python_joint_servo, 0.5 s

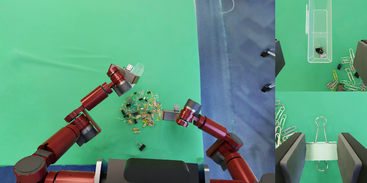R joints 146 -97 27 77 -158 97 66, 416 -141 57, 46 -1 -89, -4 -100 -1, 31. L joints -138 -107 138 -61 -14 78 -24, 603 121 141, 43 -23 -87, -46 -89 1, 70. Camera 7 46 1262, 40 2 -92, 5 -100 0
right.servo_j([2.548, -1.701, 0.477, 1.348, -2.760, 1.701, 1.149])
right.gripper.move(0.031)
left.servo_j([-2.403, -1.867, 2.401, -1.065, -0.236, 1.358, -0.420])
left.gripper.move(0.070)

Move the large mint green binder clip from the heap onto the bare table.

right.servo_j([2.522, -1.609, 0.514, 1.403, -2.785, 1.731, 1.175])
right.gripper.move(0.025)
